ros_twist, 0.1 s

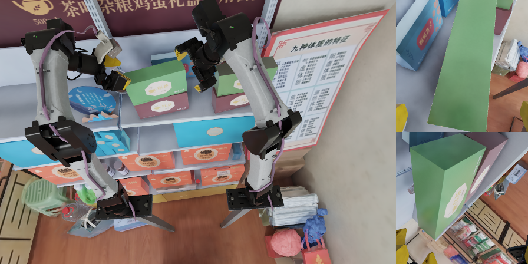R 340 -34 598, 32 47 -82, -70 -46 -54, 94. L 383 191 574, 31 -69 -66, -90 -44 4, 94. Camera -141 -37 1093, 47 -2 -88, -7 -100 -2

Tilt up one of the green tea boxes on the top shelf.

right_twist: {linear: {x: 0.013, y: 0.045, z: 0.009}, angular: {x: 0.16, y: 0.07, z: -0.16}}
right_gripper: {position: 0.094}
left_twist: {linear: {x: 0.016, y: -0.033, z: -0.024}, angular: {x: -0.07, y: -0.10, z: -0.22}}
left_gripper: {position: 0.094}
